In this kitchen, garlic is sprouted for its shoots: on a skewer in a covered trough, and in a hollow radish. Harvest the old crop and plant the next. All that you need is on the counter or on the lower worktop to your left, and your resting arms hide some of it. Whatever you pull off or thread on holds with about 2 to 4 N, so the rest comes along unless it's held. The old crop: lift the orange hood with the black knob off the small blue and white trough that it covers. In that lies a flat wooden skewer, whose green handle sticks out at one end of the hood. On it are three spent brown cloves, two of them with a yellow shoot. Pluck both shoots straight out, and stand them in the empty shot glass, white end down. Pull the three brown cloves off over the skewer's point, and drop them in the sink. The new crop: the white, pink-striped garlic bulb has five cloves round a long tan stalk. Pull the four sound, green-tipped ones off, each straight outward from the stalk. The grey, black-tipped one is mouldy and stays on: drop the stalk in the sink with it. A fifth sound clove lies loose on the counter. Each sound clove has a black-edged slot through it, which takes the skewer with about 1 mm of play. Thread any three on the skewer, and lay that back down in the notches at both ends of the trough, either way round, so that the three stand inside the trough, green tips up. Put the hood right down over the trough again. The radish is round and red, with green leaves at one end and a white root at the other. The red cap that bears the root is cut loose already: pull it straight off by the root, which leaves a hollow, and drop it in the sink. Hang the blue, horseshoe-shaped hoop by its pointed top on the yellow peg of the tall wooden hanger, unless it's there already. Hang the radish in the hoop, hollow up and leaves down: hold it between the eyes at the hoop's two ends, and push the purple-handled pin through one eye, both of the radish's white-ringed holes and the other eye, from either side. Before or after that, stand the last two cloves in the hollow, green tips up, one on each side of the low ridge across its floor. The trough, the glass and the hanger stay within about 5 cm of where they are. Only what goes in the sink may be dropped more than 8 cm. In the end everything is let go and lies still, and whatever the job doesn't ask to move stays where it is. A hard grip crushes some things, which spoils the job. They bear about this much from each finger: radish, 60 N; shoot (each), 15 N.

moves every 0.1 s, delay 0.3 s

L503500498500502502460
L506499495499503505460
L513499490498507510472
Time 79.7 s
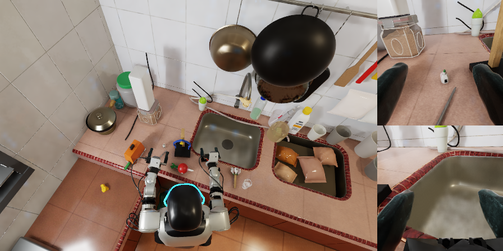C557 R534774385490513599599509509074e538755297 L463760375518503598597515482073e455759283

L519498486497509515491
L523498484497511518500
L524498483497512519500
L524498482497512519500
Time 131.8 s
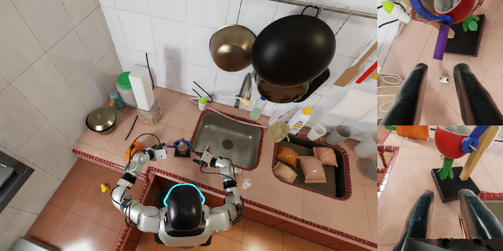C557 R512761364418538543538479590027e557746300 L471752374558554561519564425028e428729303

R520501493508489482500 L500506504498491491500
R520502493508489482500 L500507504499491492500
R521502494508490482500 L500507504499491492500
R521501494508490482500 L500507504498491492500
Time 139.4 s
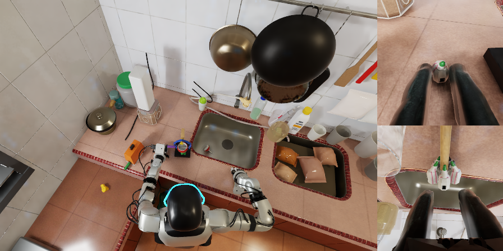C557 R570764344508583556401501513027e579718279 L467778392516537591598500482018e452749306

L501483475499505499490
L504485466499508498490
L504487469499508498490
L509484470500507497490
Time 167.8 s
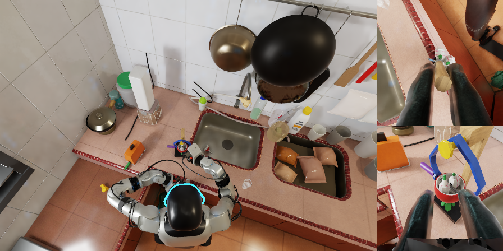C557 R499741365441545567574497567027e550741311 L496761324568573497435559452012e426720303

hold
hold
hold
hold
R501501497499497499500 L500499501502503500490
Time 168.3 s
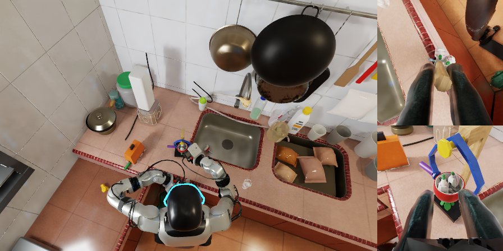C557 R499741366441545567574497567027e551741311 L496761324568573497435559452012e426720304

R502502495499495498500 L500498501503505501490
R505503491500491497500 L499497503506509504490
R506503487501488496500 L499496505509513507490
R507503485502486494500 L498495507511516508490
R506502484503485494500 L497496507511517508490
R507503484503484494500 L497496508511517508490
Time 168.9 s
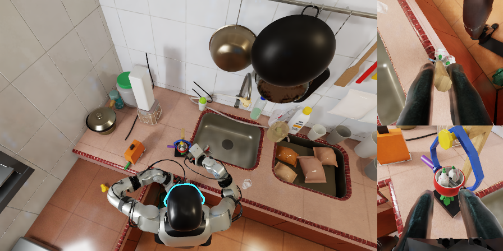C557 R502743364439548562569495572027e554739310 L496761324566575495430559459012e427719305

R507504484503484494500 L498496508511517509490
R506504485503484494500 L498497509512517509490
R506505486503484494500 L498498510512517508490
R507506487503485494500 L498499511512516508490
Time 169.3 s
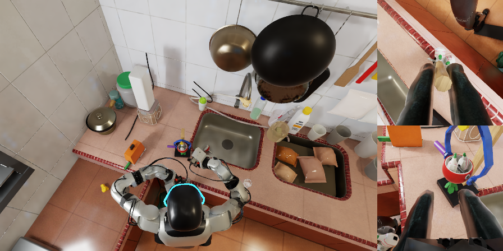C557 R505745358432552552554489583027e563735306 L496759326557582491418555482012e430717309

R508508488502486494500 L499499512512516508490
R508509489502486494500 L500500512512517508490
R509510490502485494500 L501501513512517508490
R509512491503485494500 L501502513512516509490
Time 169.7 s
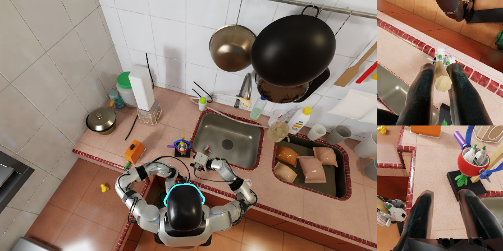C557 R508747352427557539536483592027e568731303 L496758328547588491412548507012e435716314

R509514491503486493500 L502502513512516509490
R509515492503486493500 L503502513512516508490
R510516492502486493500 L504503514512516508490
R510517493502487493500 L505503514512516508490
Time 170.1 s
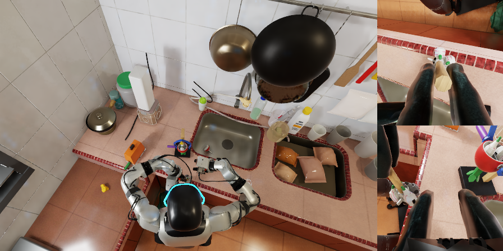C557 R510751348425561526517479596027e570729300 L497758330537593493413537532012e441714319

R510516494502488494500 L505503513512514507490
R508512496502491495500 L503502511510510505490
R507510497502493496500 L502501510508508504490
R505509497501494497500 L504500509507507504490
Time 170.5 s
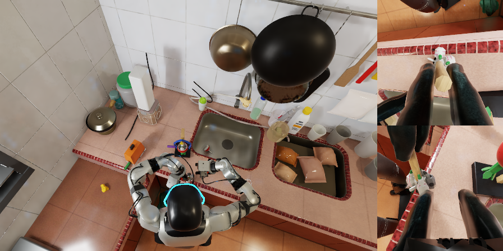C557 R513757344427566515498476597027e571728300 L499760333528596497419525554012e447713322

R504508498501495498500 L504499509507507503490
R504507498501495498500 L503500509507506503490
R503505499501496498500 L502499508506505502490
R503506499501496498500 L504498507505505502490
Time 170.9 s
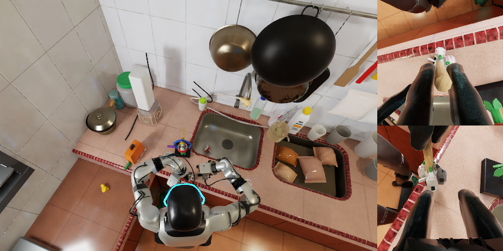C557 R515761343429570509488475596027e571729300 L500761335523597501425517564012e451713323

R503506499501496498500 L504498508506505502490
R503503500501497499500 L504497507505503501490
R502501501 L502497507504501501490
L502496506
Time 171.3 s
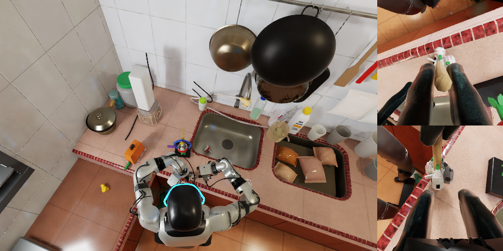C557 R516763342430571506482474595027e570729300 L501762336520598503430512570012e453713324

L502496505
R500498501 L502496505
R500498502 L502496505
R500498502 L501497504
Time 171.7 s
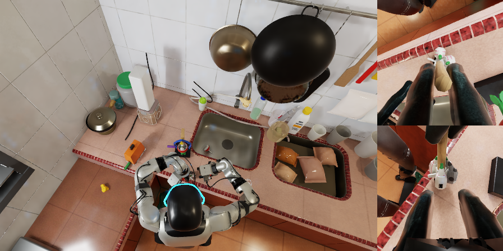C557 R517764342431572504480474594027e570730300 L501762336519598505431510572012e455713324

R500498501 L501498502
L501499501
hold
hold
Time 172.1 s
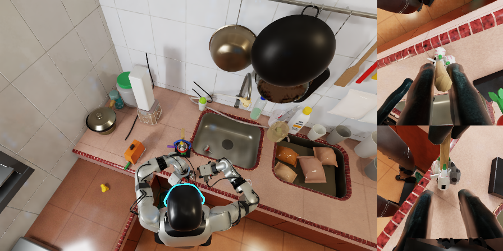C557 R516764342431572504479474594027e570730300 L501762337519598506431509572012e455713324

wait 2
R497504501
R493508501
R491511501
R492511500
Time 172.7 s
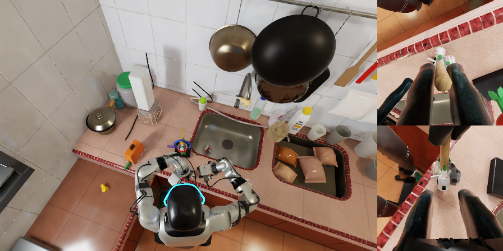C557 R516764342430572505480474594027e570730300 L501761337519598507431508572012e455713324

R493510500499501499500
R493509500
R493508500
R493507500
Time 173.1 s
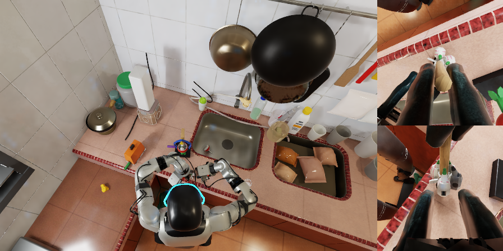C557 R514766342430571505480474594027e569732301 L501761337519598507431508572012e455713324

R495507500
R495506500
R497504500
R498502500
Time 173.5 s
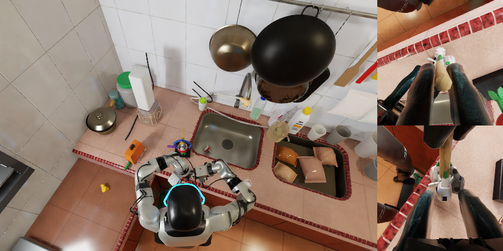C557 R511769342431572505481474595027e567733302 L501761337519598507431508572012e455713324

R499502500
R498502499
R498501499
R498501499
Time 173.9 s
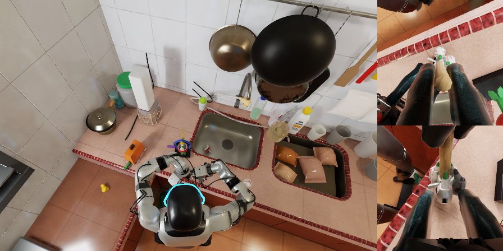C557 R511770342431572506481474595027e567734302 L501761337519598507431508572012e455713324

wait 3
R500500499499500501483
R500500499499500501482
R500500499499500501491
R500500500500500501493
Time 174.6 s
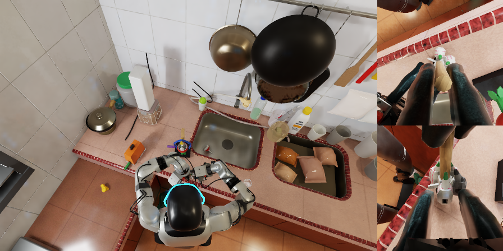C557 R510770342431572505481474595023e567734302 L501761338519598507431508572012e455713324

R500500500500500500493
R500500500500500500493
R502499500
R504498500
